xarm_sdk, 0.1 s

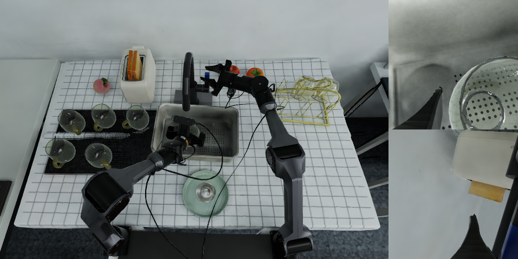R 588 -15 215, 47 85 -26, -87 40 -28, 41. L 400 52 78, 65 -16 -74, -24 -97 0, 99. Camera 9 -1 937, 42 3 -91, 3 -100 -2
right.set_servo_cartesian([588.4, -14.8, 215.2, -132.4, 67.7, -69.2])
right.set_gripper_position(347)
left.set_servo_cartesian([399.9, 52.3, 78.3, 179.9, -42.2, -13.6])
left.set_gripper_position(843)

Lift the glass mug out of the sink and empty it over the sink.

right.set_servo_cartesian([588.3, -14.8, 215.2, -132.4, 67.6, -69.2])
right.set_gripper_position(338)
left.set_gripper_position(850)
